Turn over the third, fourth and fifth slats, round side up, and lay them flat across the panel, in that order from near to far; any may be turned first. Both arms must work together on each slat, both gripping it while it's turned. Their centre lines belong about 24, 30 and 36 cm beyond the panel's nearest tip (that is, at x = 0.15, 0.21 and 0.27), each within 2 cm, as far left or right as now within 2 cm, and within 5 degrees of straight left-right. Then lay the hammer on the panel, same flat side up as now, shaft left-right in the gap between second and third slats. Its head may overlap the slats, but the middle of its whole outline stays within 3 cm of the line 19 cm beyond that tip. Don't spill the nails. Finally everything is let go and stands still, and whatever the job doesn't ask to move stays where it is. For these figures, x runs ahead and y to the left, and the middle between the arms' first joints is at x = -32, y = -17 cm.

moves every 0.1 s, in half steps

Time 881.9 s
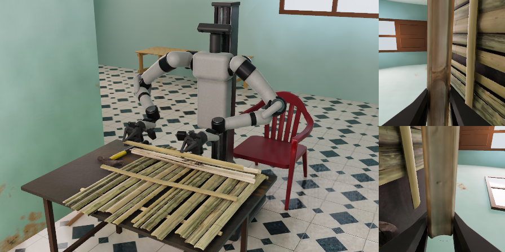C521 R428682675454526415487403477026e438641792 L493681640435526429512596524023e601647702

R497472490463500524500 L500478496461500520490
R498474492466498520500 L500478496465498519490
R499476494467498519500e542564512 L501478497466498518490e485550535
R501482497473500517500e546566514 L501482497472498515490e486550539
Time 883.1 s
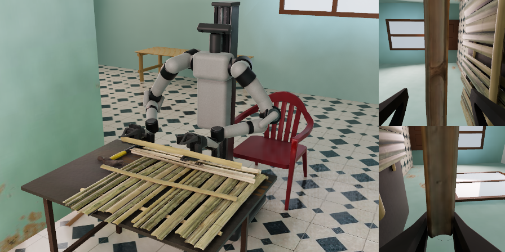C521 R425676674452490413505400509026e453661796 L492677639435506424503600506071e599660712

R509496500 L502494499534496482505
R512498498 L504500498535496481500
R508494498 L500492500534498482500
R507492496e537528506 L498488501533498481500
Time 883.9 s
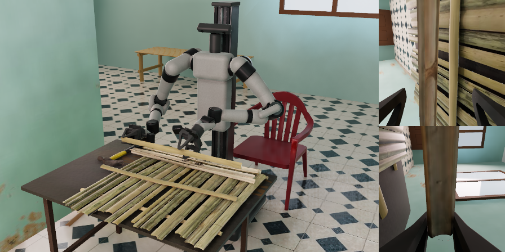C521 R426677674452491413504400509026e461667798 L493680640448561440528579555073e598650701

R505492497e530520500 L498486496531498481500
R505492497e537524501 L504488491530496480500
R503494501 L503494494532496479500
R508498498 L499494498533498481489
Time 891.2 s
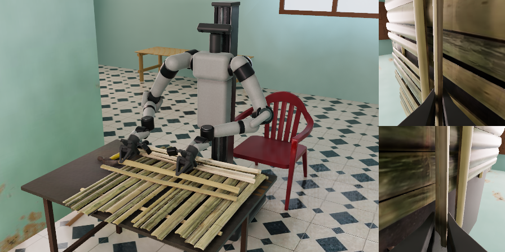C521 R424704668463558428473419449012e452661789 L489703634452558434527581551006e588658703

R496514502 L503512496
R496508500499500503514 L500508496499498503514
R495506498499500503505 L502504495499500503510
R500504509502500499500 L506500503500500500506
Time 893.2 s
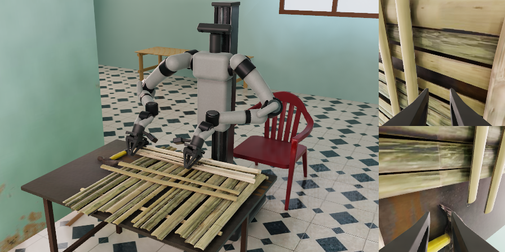C521 R433700685473583452461445426028e441648795 L499701650462584460539553575028e597647698

R514498531520502487510 L509488522520502494511
R509498527517502489500 L509490518515502494500
R515506528519502488500 L509490513515502494500
R516510530520502487500 L507494514518502495500
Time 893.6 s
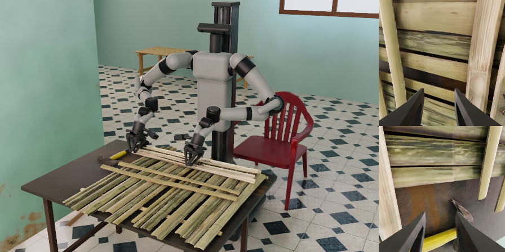C521 R435699689477589460458454422033e439643795 L501701654465589470542543580033e598644697

R514508527519502485500e484468490 L507494512516500496500
R510508524516502487500e483466489 L506494511513502495500e500476487
R507506521514502493500 L504496512512502496500e500476487
R505508522516504492500 L505494506510500497500
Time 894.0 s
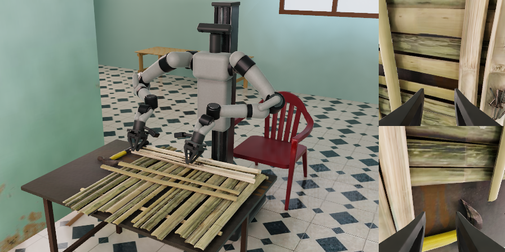C521 R437698691482593468456463418033e436638793 L501699656467592479544534583033e598640694

R508510523517504489500 L509502509513500495500
R504508520515504490500 L509504509515500494500
R508510520515502490500 L508500503511500494500
R510512519515502490500e489474488 L505498502509500495500
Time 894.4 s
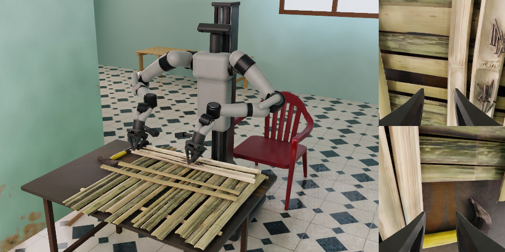C521 R438699694487596477454473416033e435636791 L503699659471595489546524585033e598638693

R510510519515502490500e489472488 L504500507512500496500
R503504514510502493500 L502500504508500498500
R498502514510504493500 L503500501508500498500
R504510520517504489500 L503500505512502496500
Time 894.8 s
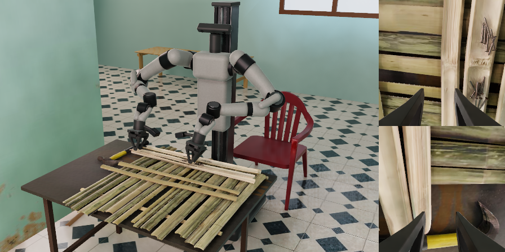C521 R439699696490598483453480414033e434633789 L504700660474596495547517587033e597637693

R506510520519504488500 L503498505515502494500e492484489
R508506516517504489500 L500496504516502496500e489484488
R516506517516502487500e493478483 L499494503513502495500
R514506518523502483500e492472472 L500498509521502493500
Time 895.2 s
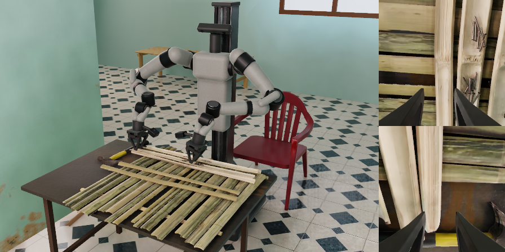C521 R440699699496600494451493413033e433631786 L505699662478597506548505587033e596634691

R508502516529504482500 L500498509528502490500
R506498508522504486500 L497496504521502493500
R510498502509502491500 L494494497507500501500
R513506507505500493500e497488495 L496496500
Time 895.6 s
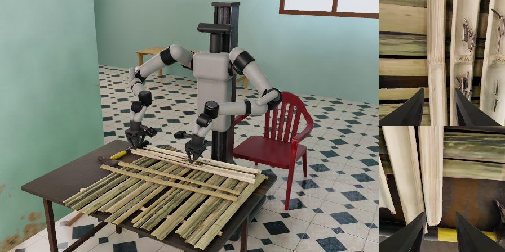C521 R439698698500600504450503414033e432628782 L506699662482597517549494587033e593633689

R512508510503500494500e498488496
R509508509504500495500
R503502505
R501502506
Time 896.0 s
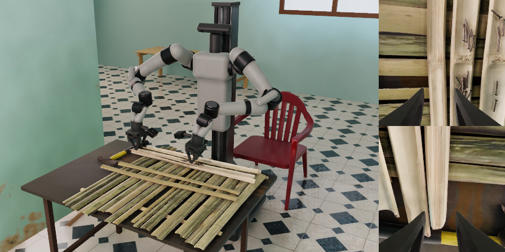C521 R440698699501600505450505413033e432627781 L506699662482597517549493587033e593633689

R504506507
R505508509
R505508509
R505508509
R505508509
R505508509
R504506507
R504504507
R504504507
R506508499 L495506496
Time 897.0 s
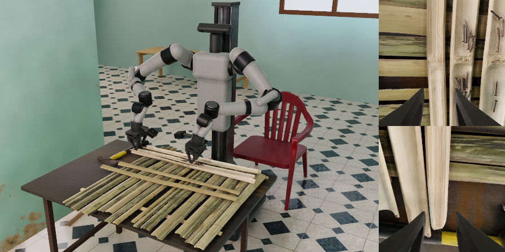C521 R440699699501600505450505414033e432627781 L505699662482597518549493587033e593634689

R508512494 L494510492
R508522494 L495518494
R506526499 L498526496
R501528502e501496493 L501528497
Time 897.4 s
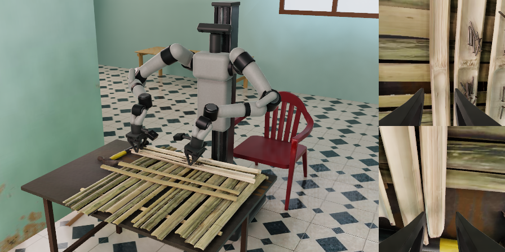C521 R441702698502600505450506414033e433629779 L504702662481597518549493587033e592635689

R498526501e500492491 L502526499
R505520504 L502518499
R504508498 L500512500
R504508498 L501510497
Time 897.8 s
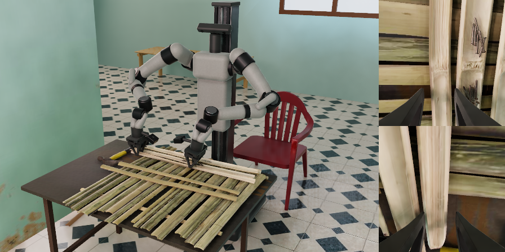C521 R441705698502600506450506413033e433629779 L505705662481597518549493587033e592637690

R502508499 L499508494
R499506494 L496506488
R497504490 L493504486
R501506497 L496502493
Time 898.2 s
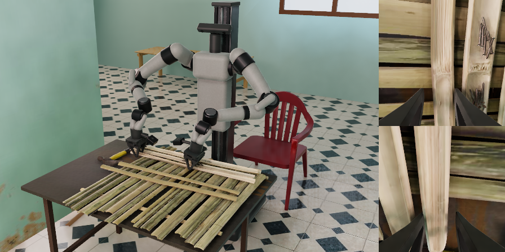C521 R440707697502600507450507414033e434630778 L504706661481596518549493587033e590638690

R505506504e497490499 L503502501
R505512504e499492498 L504504503
R503518505 L502508499
R497512504501504497494 L502506499499502498467
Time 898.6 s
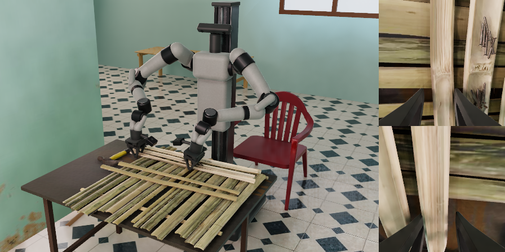C521 R439708697501600506450505414032e433629777 L504707661481596518549493587028e590638690

R505506502500502496494 L502504499499502498467
R507500501500502496488 L503500496499500498477
R504496500501502497488 L502498499501500497478
R502486499494500501488 L500488500494500501478
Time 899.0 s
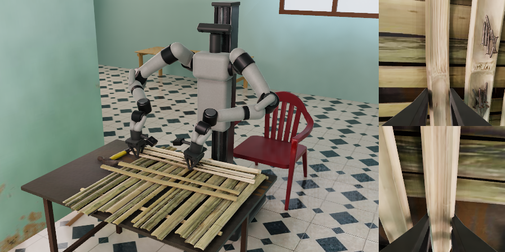C521 R440708697502600505450506414021e433629777 L504706660481597517549494587023e591638690

R501478497488500504489 L500478500489500506490
R499476489482500509494 L495474494481502510490
R493480483481502510494 L491480487479502511490
R490482481477500512494 L490484485477500512490
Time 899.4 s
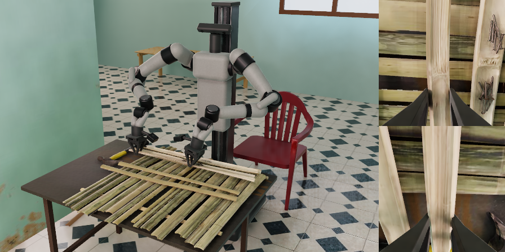C521 R439704694495600493450491414021e433627780 L503702657475597505548508587023e594637691

R489488488484500508504 L494492492486500507490
R490486485484500508500 L494492492486500507490
R483484477481500512500 L489486483482500509490
R483480473478500514500 L486484482480502513490
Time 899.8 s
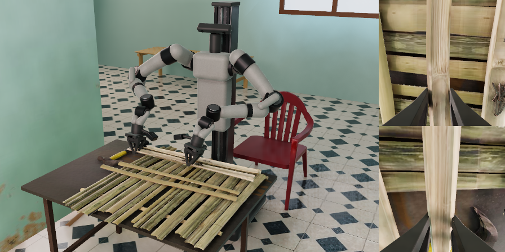C521 R438702691490598483451480415021e433628782 L501700654470595495547520586023e596637692

R487484480483500511500 L491488487485502510490
R488482481480500513500 L489486492481502512490
R484478479474500516500 L487482489475500513490
R485478481476500515500 L488482490477502512490
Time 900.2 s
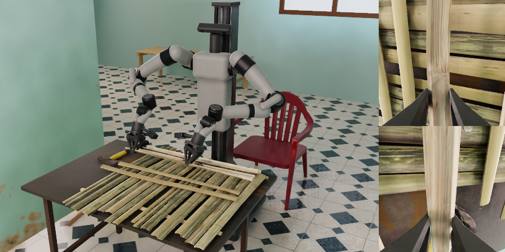C521 R436698687483593469453464419021e433629784 L500697650462590481544536582023e598638693

R485480481476500515500 L490482489477502512490
R484476479471498518500 L487480489474502516490
R487478484476498515500e498494510 L490482494478502514490e512496505
R486480487477500517500e499494507 L491484496478502514490e512494505
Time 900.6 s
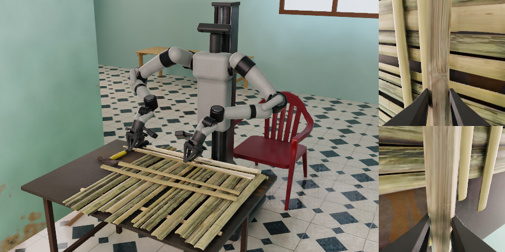C521 R433695683473583451459444428021e433631788 L498693647453581464539555574023e601640696

R485480485473500517500 L493480490472500515490
R489484488477500512500 L492482493477502512490
R489486492478500514500 L492490497479502511490
R486478487472500519500 L490484494472500515490
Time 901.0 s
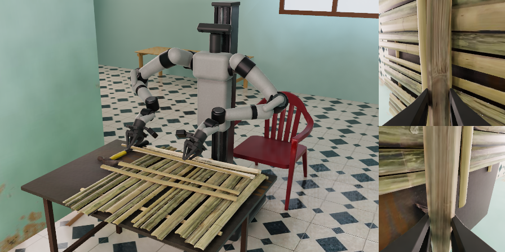C521 R432691679466570438465429439021e434632789 L496689643446568450533571562022e602640697

R487480489479500516500 L492484497477500512490
R488482490476500515500e502504504 L495488498477500512490e503502505
R485474485467500519500e505510504 L492478493468500517490e503504505
R489478488466500520500 L490478494466502518490
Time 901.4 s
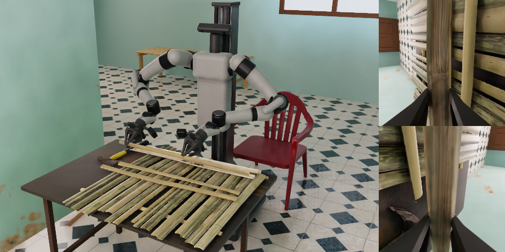C521 R430685677458551425475414455021e435635791 L495684642439550438523586546022e603642699

R492480489467500519500 L494482492465502516490
R492480489466500520500 L496486493465500519490
R490476489464498521500 L495484494465500519490
R491476491464498521500 L495484498465500519490
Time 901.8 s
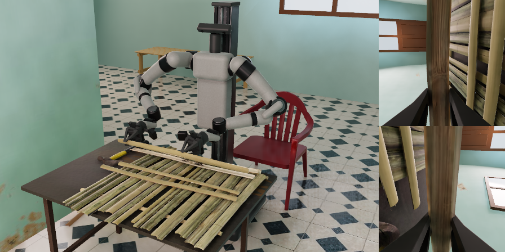C521 R429681674454526415487403478021e439642792 L494680640434524428511597523022e602648702

R493476490464500521500 L496484497465500519490
R496480493466500520500e539562509 L498486496465498516490
R495482496469500519500e544564511 L497488499469498514490
R496488502473502514500 L498494501476500510490e486548537
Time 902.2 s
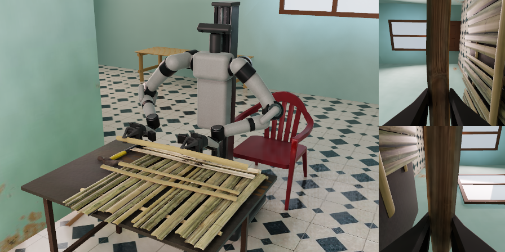C521 R428677673452500412499400500021e445653794 L493676639433499425499600500022e599654706

R501498502481500510500 L500498500481500510490e487550543
R500496500487500509500 L500500500488498507490
R496494502490500507500e530532509 L499504503493498504490
R501496502496500505500 L500500500496500500540e495524525
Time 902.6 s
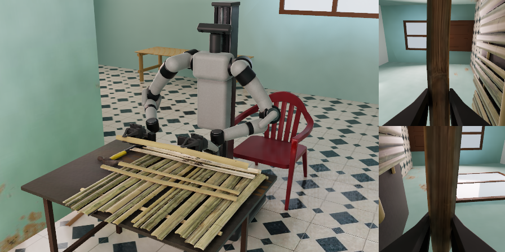C521 R427676673453489412504401510021e450658794 L493675639434489426494599491025e598660711

L501506497501500497540e496528531
Re525522509 L502512499519498490540
Re532530510 L492506506533498485527
L496500502537496480512
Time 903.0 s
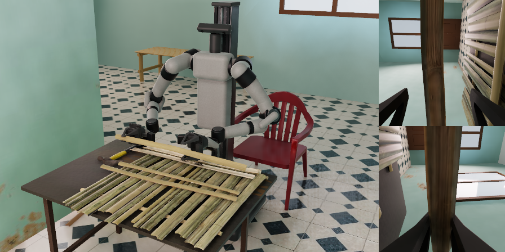C521 R427676673452489413506401510021e454662796 L494677639435505424502600505071e599661714

R506504499 L499504498536498479505
Re526522507 L498502501536498479500
Re533526507 L498502501536498479500
L496502502536498479500
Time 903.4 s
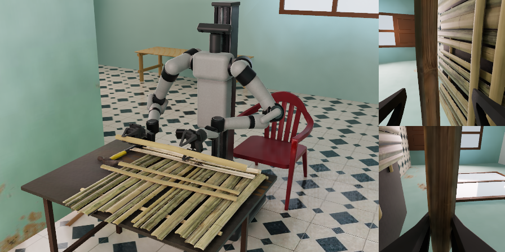C521 R427676673453489413505401510021e458666796 L494679639439534428515594531073e601656709

R504502503 L498500501534498480500
R503496501e524518503 L498500501534498480500
R504496498e531522504 L498500501536498479500e487458455
L498500501535498477500e483454450
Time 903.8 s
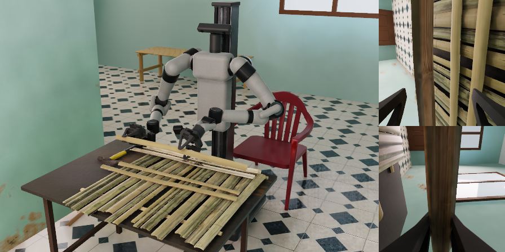C521 R427676673453489413505401510021e462668797 L494680639446556437525582552073e600651703

L499496498534498478500
L500498500534498478500
Re525516500 L499506503535498477500
Re530518500 L499504503535498477489
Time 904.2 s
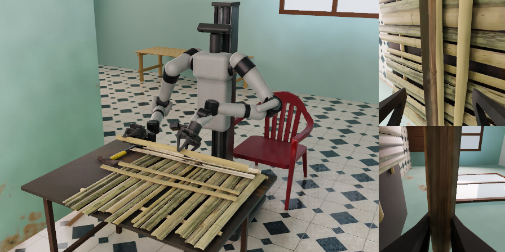C521 R427676673453489412506401510021e464670797 L494681640459579456537559572071e594643694

L500502500535498477489
L499500503531498481478
L499498503526498484485e472464472
Re522512500 L499500503519500488476e480472479
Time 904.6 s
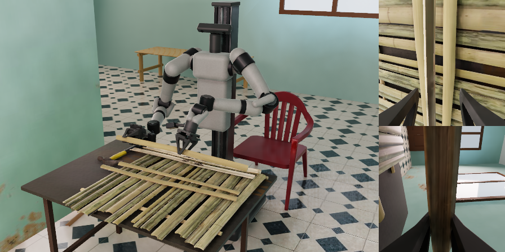C521 R428676673453489412506401509021e467671797 L494681640469591472542539582042e589637689

Re527514499 L500500500511500492485
L501500502506500495492
L502502504
hold
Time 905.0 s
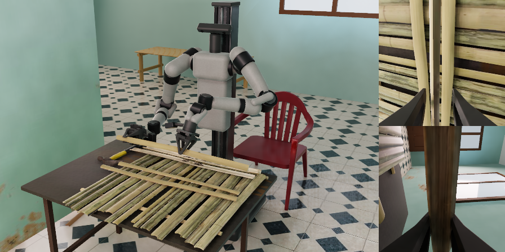C521 R428676673453489412505401510021e470673797 L494680640471592475542536583029e587636687

L502504504
L500504504
hold
hold
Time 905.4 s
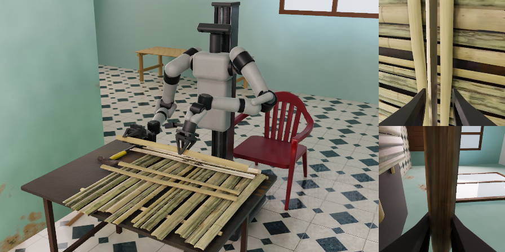C521 R428676673453489412505401510021e470673797 L493681640471593476543535583029e587635687

hold
hold
L503502501500500500471
L503502501500500500471
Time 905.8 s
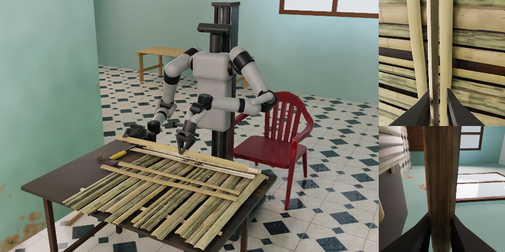C521 R428676673453489412505401510021e470673797 L493681640472593476543535583016e587635687

L500502500500500500484
Re517508498 L498498501500500500494
R498500501502500499540e520510499 L502500499500500500494
R498498501502502499540 L501502502500500500494
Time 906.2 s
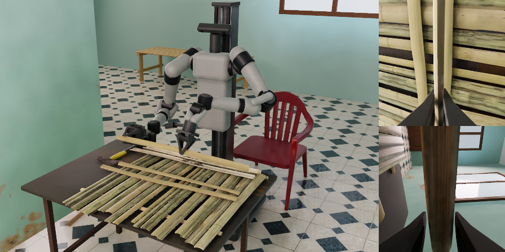C521 R427676673453490412505401509042e472674797 L493681640472593476543535584007e587635687

R500504500516500492528
R500506500530500484508
R500504504535500481500 L500498500
R498510505537500480500
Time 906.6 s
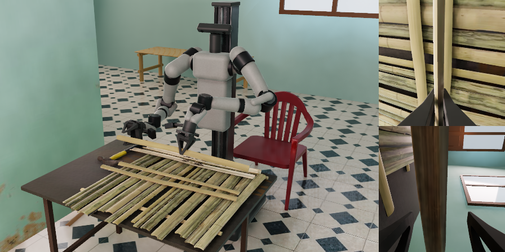C521 R428675673453511413496401490059e470672799 L493681640472593476543535584007e587635687

R502514504538500478500 L500496500499500498494
R500512504537500476500 L500494500
R503508501535500477500 L501492497496500497494
R502504499535500477500e448470487 L502490495
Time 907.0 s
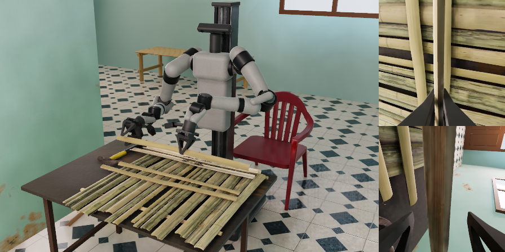C521 R427678674455537419483407467059e465670800 L494681641473593476543534583007e587635687

R504506500535498477500e445468481 L501492497498500496494
R509506500535496477500 L501490497498500496494
R507508501537498476500 L500490496
R509508500537500476500 L500490496496500497494
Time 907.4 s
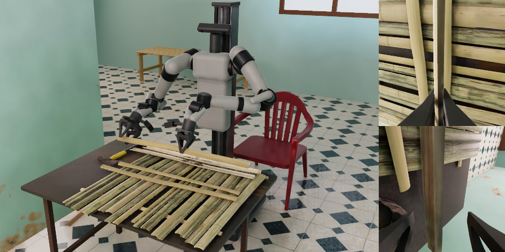C521 R427678674462565434470424443059e455664794 L494680641475594475544534583007e586633686

R511506499537498476500 L499492498
R507510501537498476500e453458457 L499492498
R505508502537498476494e450450456 L498494496
R508508503538498478494 L501496497
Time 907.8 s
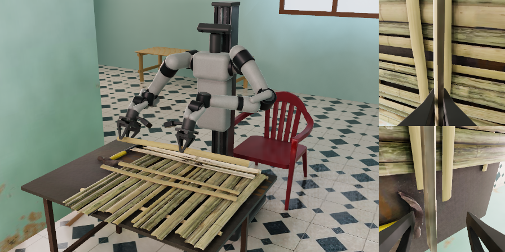C521 R428678674472582450461443428057e448658787 L494679641475594475545534583007e586633686

R505504502533500481488 L501496497
R507506501528500481488 L501496497
R511506499518500484488e465446476 L501496497
R512506498511498487488e464444487 L501496497
